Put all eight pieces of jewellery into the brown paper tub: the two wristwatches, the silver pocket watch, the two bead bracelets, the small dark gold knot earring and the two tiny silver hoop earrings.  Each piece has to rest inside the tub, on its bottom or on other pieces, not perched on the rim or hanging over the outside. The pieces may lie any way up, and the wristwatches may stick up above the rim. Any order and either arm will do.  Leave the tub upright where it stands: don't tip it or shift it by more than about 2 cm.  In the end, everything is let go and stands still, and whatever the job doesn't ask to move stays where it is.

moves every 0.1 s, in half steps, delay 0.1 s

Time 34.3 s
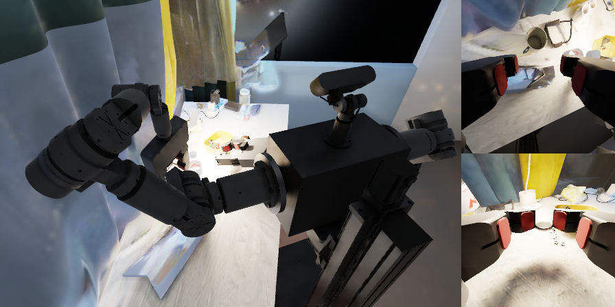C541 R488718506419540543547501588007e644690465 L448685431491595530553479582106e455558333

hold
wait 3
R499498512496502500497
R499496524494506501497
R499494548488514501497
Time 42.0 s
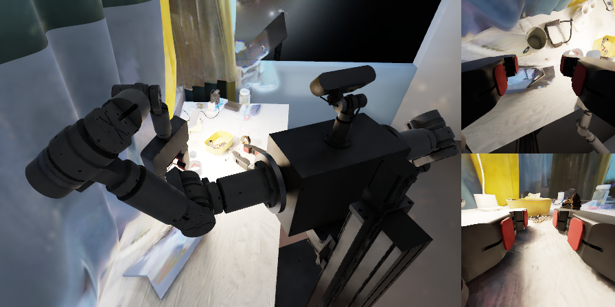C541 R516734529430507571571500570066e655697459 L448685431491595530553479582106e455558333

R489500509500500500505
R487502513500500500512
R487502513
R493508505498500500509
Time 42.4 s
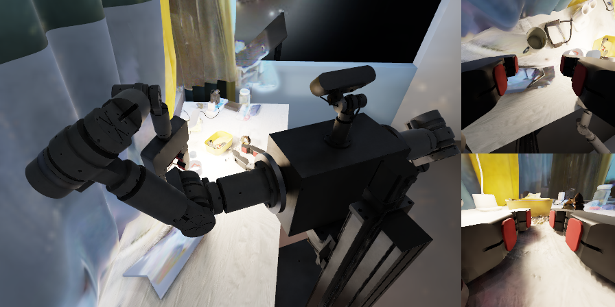C541 R514735531430507571571500570071e653697459 L448685431491595530553479582106e455558333

R498516502
R500510500
R498504498500498500506
R500500500500500500500
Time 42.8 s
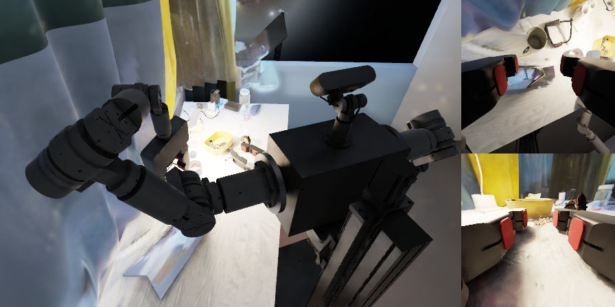C541 R512735531429507570571500571060e652696459 L448685431491595530553479582106e455558333

R500500500500500500508
R502508500
R500504498500500500510
hold
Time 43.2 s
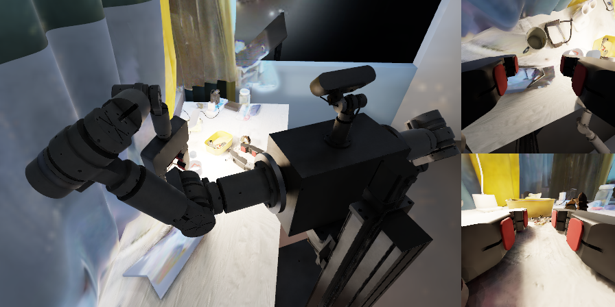C541 R512735531430507571571500571066e652696459 L448685431491595530553479582106e455558333

hold
hold
hold
hold
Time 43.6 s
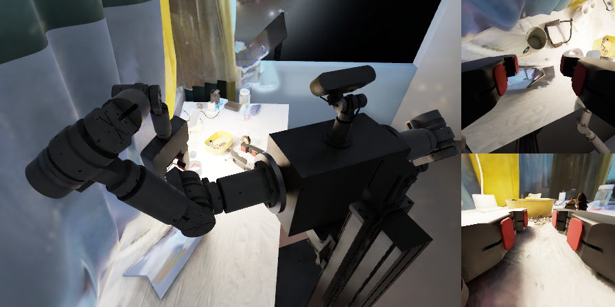C541 R513735531430507571571500570067e652696459 L448685431491595530553479582106e455558333

hold
R500498500
R500494500
R502496500
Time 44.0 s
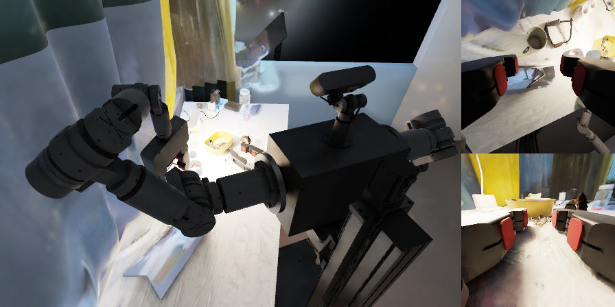C541 R513735531430507571571500570068e652696459 L448685431491595530553479582106e455558333

hold
R502504498500500500509
R500508498500500500495
R498508500
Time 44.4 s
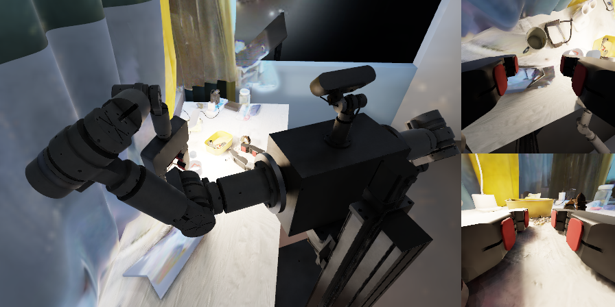C541 R513735531430507571571500570060e652696459 L448685431491595530553479582106e455558333

R500510500500500500515
R500508500
R500506500
R500504498
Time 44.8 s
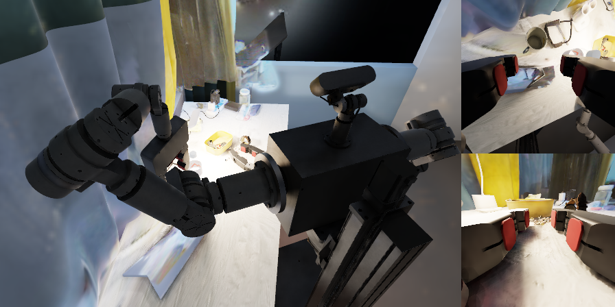C541 R513735531430506571571500570064e651696459 L448685431491595530553479582106e455558333

R500504500
R502504500
R502504500
R500506500
R500506500
R500494500
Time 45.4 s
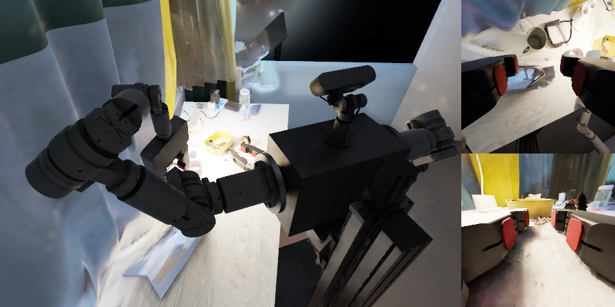C541 R513735531430506571571500570065e651696459 L448685431491595530553479582106e455558333

R500482498
R506488503
R513496509
R509502507500500500506
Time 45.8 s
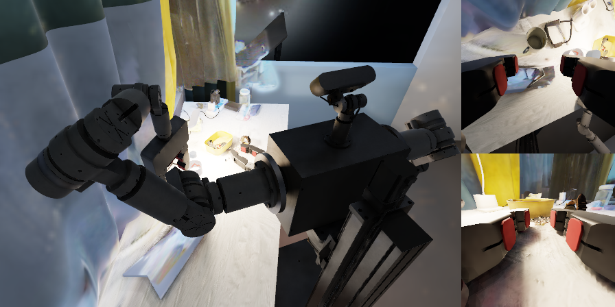C541 R513734531429507570571500571058e653696460 L448685431491595530553479582106e455558333

R502502502500500500511
R500508500
R498508500500500500507
hold
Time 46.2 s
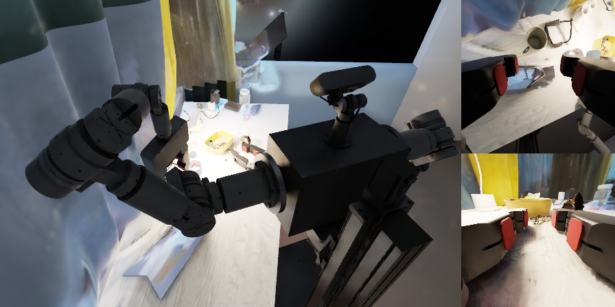C541 R514735532430507571571500570068e654696460 L448685431491595530553479582106e455558333

hold
R500500498500500500460
R500500500500500500460
R500502500500500500484
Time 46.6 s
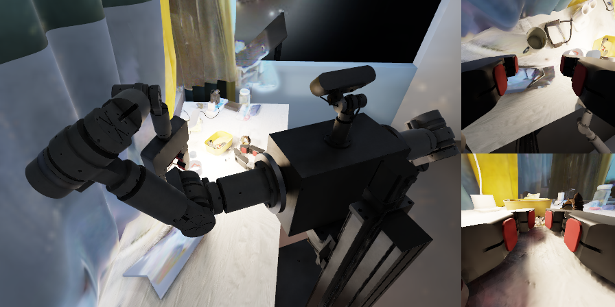C541 R514735532430507571571500570020e653696460 L448685431491595530553479582106e455558333

R502500500500500500488
hold
hold
hold
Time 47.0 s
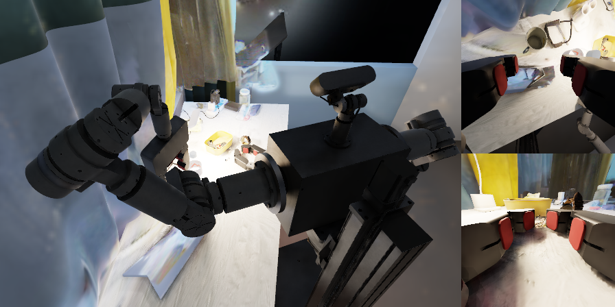C541 R514735532430507571571500570007e653696460 L448685431491595530553479582106e455558333

hold
R500492500
R500488500
R500472502
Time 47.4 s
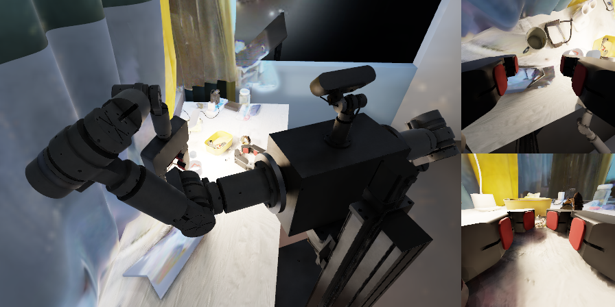C541 R514734532430507571571500571007e654696461 L448685431491595530553479582106e455558333

R500456502
R498454502493500493497
R496458504487500489497
R493464505483500486497
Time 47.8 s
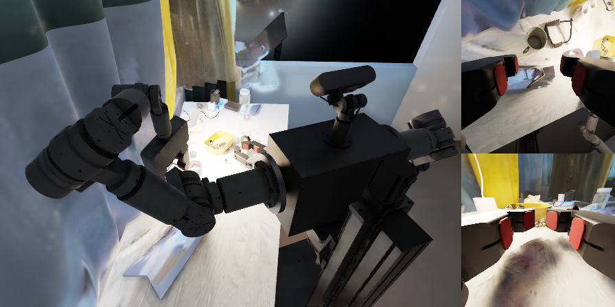C541 R514727532430512570571500571007e657695463 L448685431491595530553479582106e455558333

R493472505482500482497
R493474505480500482497
R490474503480500484497
R492476503482500484497
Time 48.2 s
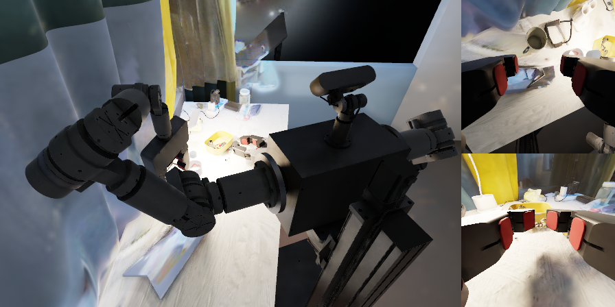C541 R512721532432530567570500571007e655692467 L448685431491595530553479582106e455558333

R494480503485500486497
R496492500491500493497
hold
hold
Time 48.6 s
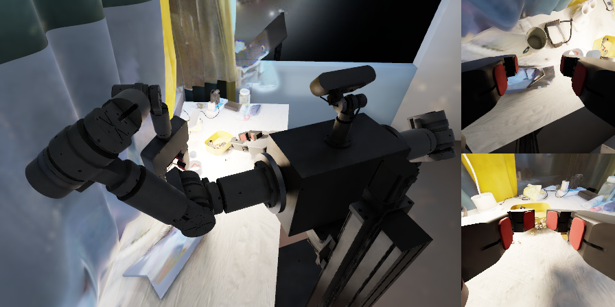C541 R511716533435540564571501571006e649687472 L448685431491595530553479582106e455558333

hold
hold
R489500507500496498497
R478502514498492496497
R457502528495484489497
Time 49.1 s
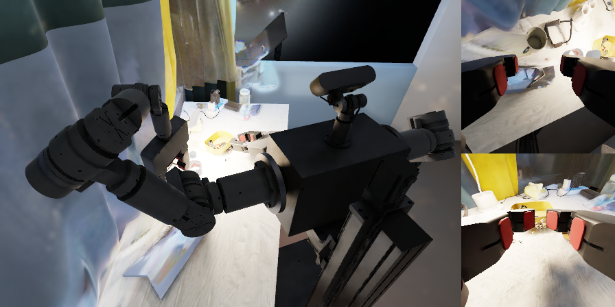C541 R509718534434542562568500573006e648683475 L448685431491595530553479582106e455558333

R437500542492476483497
R425500546490472483497
R421500546492470483497
R436508539494476485497
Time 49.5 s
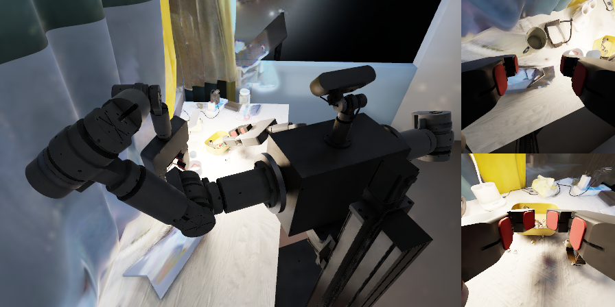C541 R497719543430553548555496583006e642671484 L448685431491595530553479582106e455558333

R449520525495482489497e444456494
R472532513498490496497e468500483
R488536497
R498522496
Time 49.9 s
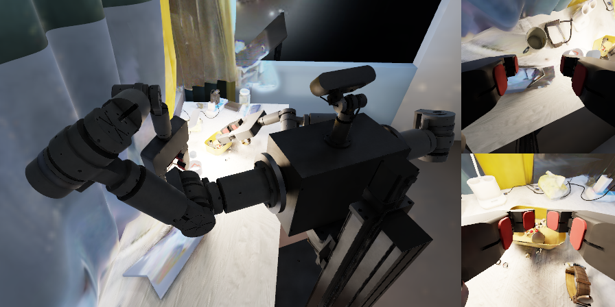C541 R488723548429558539545495589005e633661485 L448685431491595530553479582106e455558333

R500506500
hold
hold
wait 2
R500500500500500500540
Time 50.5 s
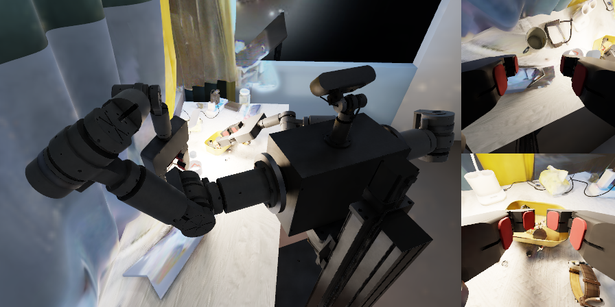C541 R488726547429558539545495589005e633662484 L448685431491595530553479582106e455558333

R500500500500500500540
R500498500500500500533
R500498498500500500506
R500500500500500500505
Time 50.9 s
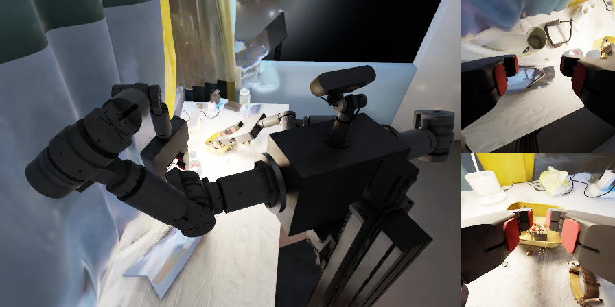C541 R488725547429558539545495589048e633662484 L448685431491595530553479582106e455558333

R500500500500500500515
R504488496
R508476497500500500506
R519454490500500500514
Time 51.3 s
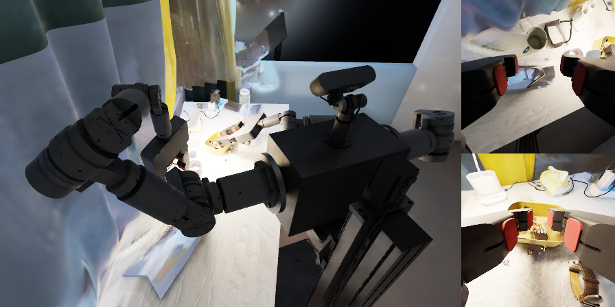C541 R489724547429559539545495589052e635662485 L448685431491595530553479582106e455558333

R530438483
R538454468502494504507e555528512
R547478459501490508511e576552504
R554514447501482514540
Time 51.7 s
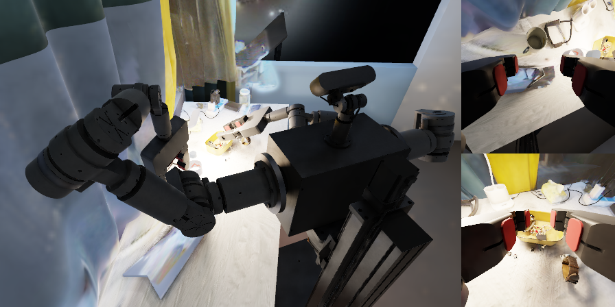C541 R495713541426556537542496591054e644664488 L448685431491595530553479582106e455558333

R551538437502476518540
R553550433502474520523
R554552431500472520525e623520493
R538536446501480526506e596516484
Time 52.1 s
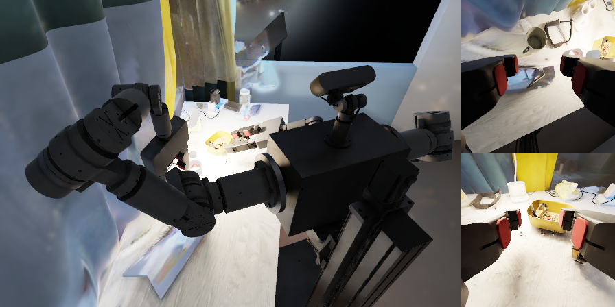C541 R505720528414545523526499597105e666677485 L448685431491595530553479582106e455558333

R532532463503488528500
R519522472505492531500
R514522481507498533500
R510516485507500533500
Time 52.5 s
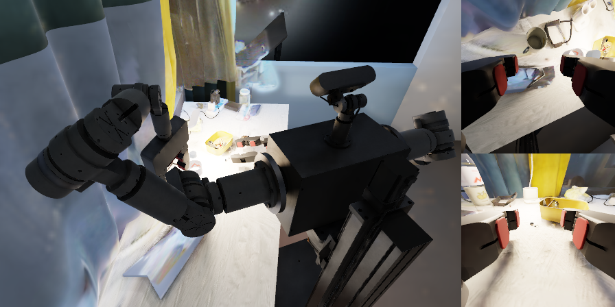C541 R511726520405525517517501598106e679684478 L448685431491595530553479582106e455558333

R506516481505500531500
R503508486504500521500e475538453
R501500490503498512500
R501506494
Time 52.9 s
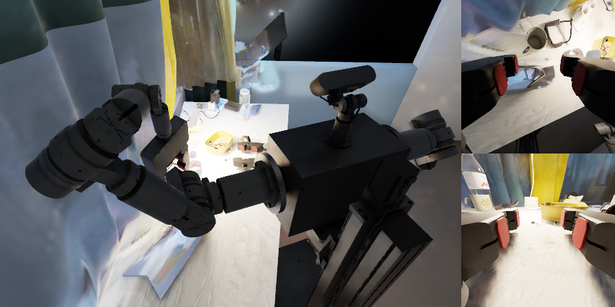C541 R513730518402506517517501598106e677694467 L448685431491595530553479582106e455558333

Re495506489
Re499506490
hold
hold
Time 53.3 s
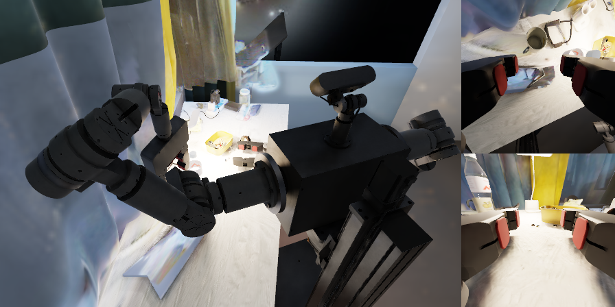C541 R512728519402504517517500598106e675695465 L448685431491595530553479582106e455558333

hold
hold
hold
R492502499500498500460
R484508500500496500460
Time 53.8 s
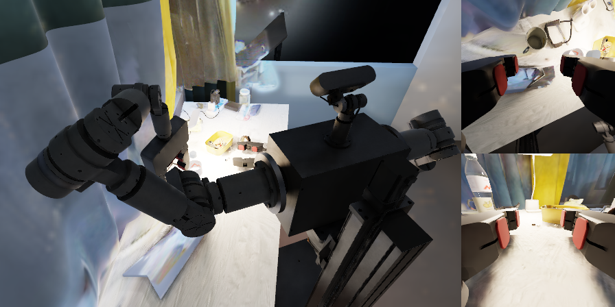C541 R512729518402505517517500599076e674695466 L448685431491595530553479582106e455558333

R470516501500492500500
R458520500500490500483e425492510
R468516499500492500488e436498499
R481514494500494502518
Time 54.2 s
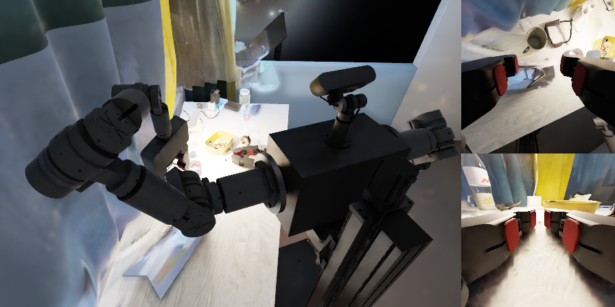C541 R506734518401506512512501599044e665693468 L448685431491595530553479582106e455558333

R492510497
R496506498
R498508498500500500514
R500508500
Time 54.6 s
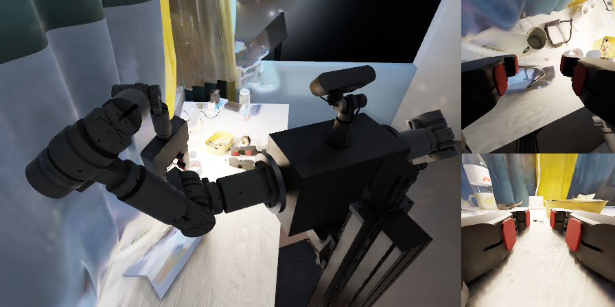C541 R505735518401504510510501599055e658693467 L448685431491595530553479582106e455558333

R500506500500500500507
R500502500500500500511
hold
R500502500500500500513
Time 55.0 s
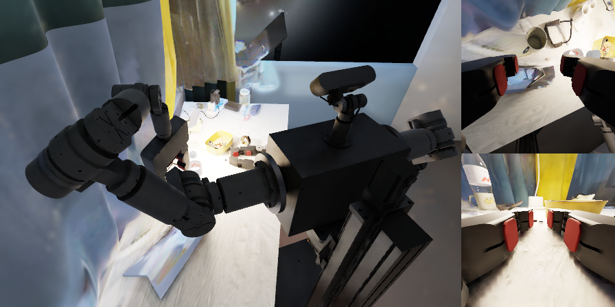C541 R504735518401503510510500599050e657693467 L448685431491595530553479582106e455558333

hold
R500502500500500498505
hold
hold
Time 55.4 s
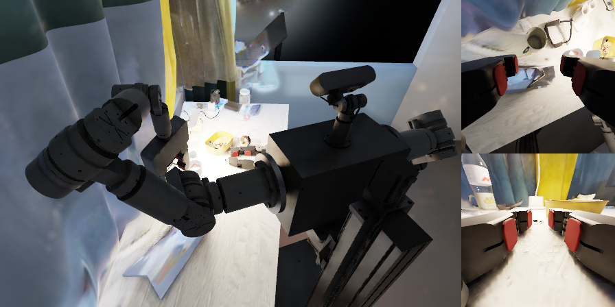C541 R504735518401504510510501599050e657693467 L448685431491595530553479582106e455558333

R500500500500500500508
hold
hold
hold
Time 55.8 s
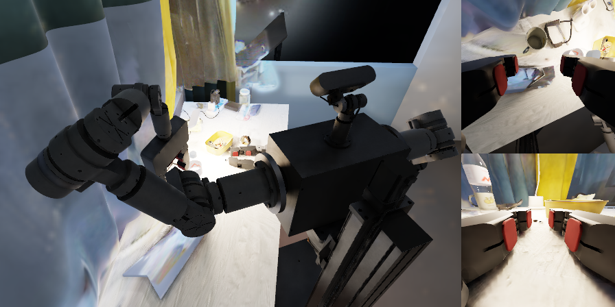C541 R504735518401504510510501599053e657693467 L448685431491595530553479582106e455558333

hold
hold
R500502500500500500505
hold
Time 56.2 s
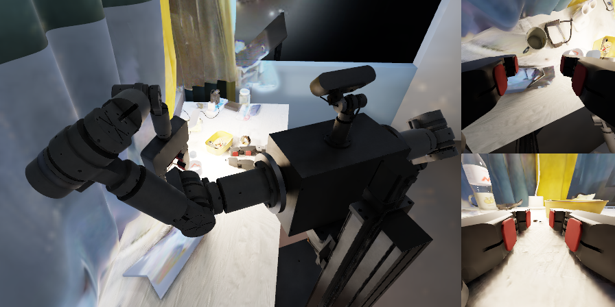C541 R504735518401504510510500599050e657693467 L448685431491595530553479582106e455558333

R500500500500500500508
hold
R500500500500500500506
hold
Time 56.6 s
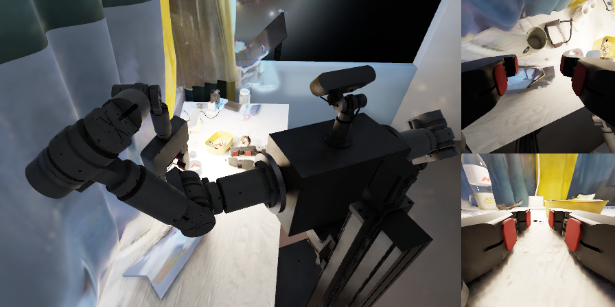C541 R504735518401504510510501599051e657693467 L448685431491595530553479582106e455558333

hold
hold
hold
hold
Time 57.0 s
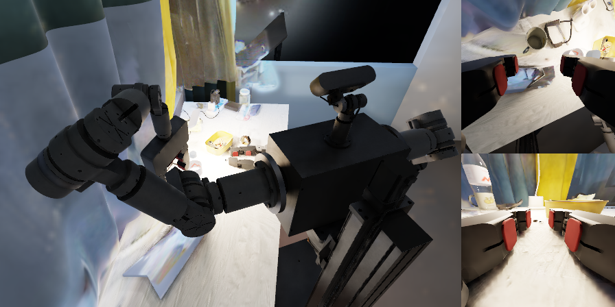C541 R504735518401504510510501599049e657693467 L448685431491595530553479582106e455558333

hold
hold
hold
R500500500500500500505
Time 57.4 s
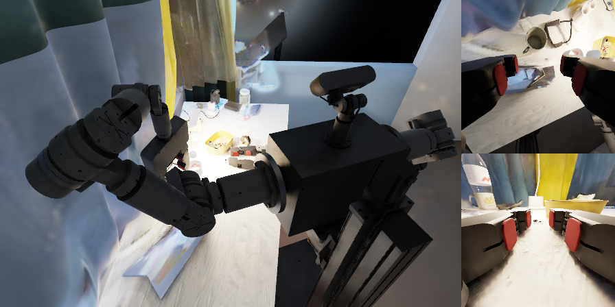C541 R504735518401504510510501599052e657693467 L448685431491595530553479582106e455558333

hold
R500500500500500500507
hold
R500500500500500500507
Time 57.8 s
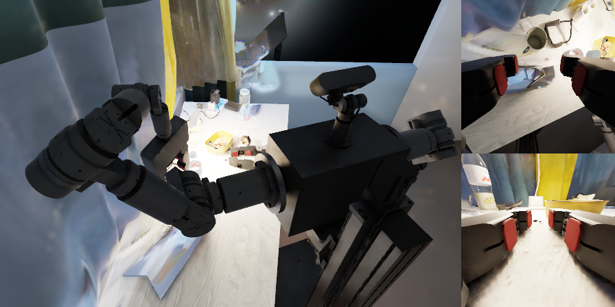C541 R504735518401504510510501599051e657693467 L448685431491595530553479582106e455558333

hold
hold
hold
hold
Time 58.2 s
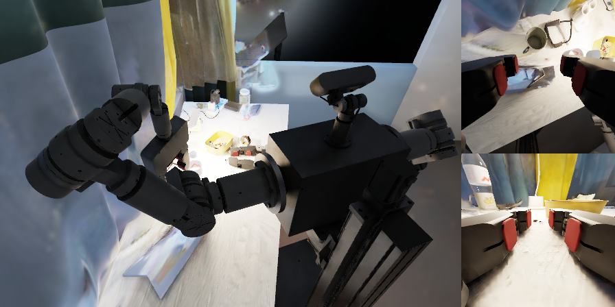C541 R504735518401504510510501599052e657693467 L448685431491595530553479582106e455558333

R500494500
R500488500
R496492502500500500508
R494498503
R492498501500500500506
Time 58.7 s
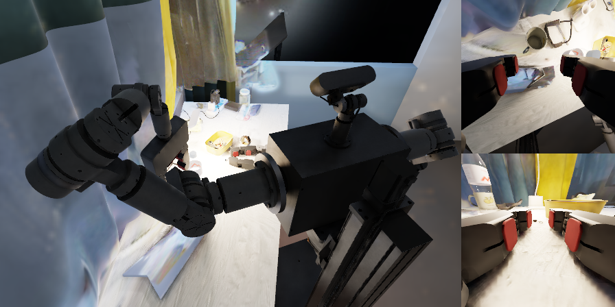C541 R504735519401504510510501599049e658693467 L448685431491595530553479582106e455558333

R492498501500500500512
R496498502
R496498500500500502507
R496498502500500502509e489504491
